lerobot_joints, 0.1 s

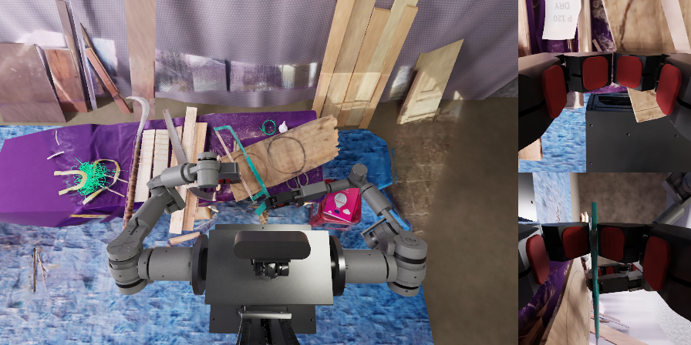R joints 122 -74 44 52 129 -82 -20, 242 7 113, -26 97 1, 1 -1 100, 2. L joints -132 -92 155 -112 -40 125 -88, 370 197 43, 9 -1 -100, 0 -100 1, 1. Camera 31 31 1295, 29 0 -96, 1 -100 1
{"right_j1.pos": 122.3, "right_j2.pos": -74.3, "right_j3.pos": 43.5, "right_j4.pos": 51.7, "right_j5.pos": 129.2, "right_j6.pos": -81.9, "right_j7.pos": -20.3, "right_grip.pos": 2, "left_j1.pos": -132.2, "left_j2.pos": -92.4, "left_j3.pos": 155.0, "left_j4.pos": -112.4, "left_j5.pos": -40.0, "left_j6.pos": 124.5, "left_j7.pos": -88.3, "left_grip.pos": 1}

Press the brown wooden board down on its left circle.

{"right_j1.pos": 120.2, "right_j2.pos": -70.8, "right_j3.pos": 45.7, "right_j4.pos": 54.5, "right_j5.pos": 130.1, "right_j6.pos": -81.7, "right_j7.pos": -21.3, "right_grip.pos": 0, "left_j1.pos": -133.7, "left_j2.pos": -94.6, "left_j3.pos": 154.3, "left_j4.pos": -109.0, "left_j5.pos": -40.1, "left_j6.pos": 123.2, "left_j7.pos": -87.4, "left_grip.pos": 0}
